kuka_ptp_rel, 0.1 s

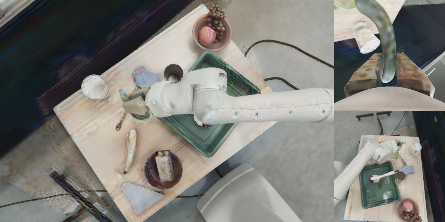R joints -32 70 95 76 -66 44 -143, 677 80 239, 51 66 -56, -37 75 55, 18. Camera 535 35 888, 8 -5 -100, -63 -78 -1

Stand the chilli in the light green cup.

PTP_REL {A1 -0.36, A2 0.97, A3 -0.11, A4 0.38, A5 -0.60, A6 -1.60, A7 -1.21}
GRIP(0.0)
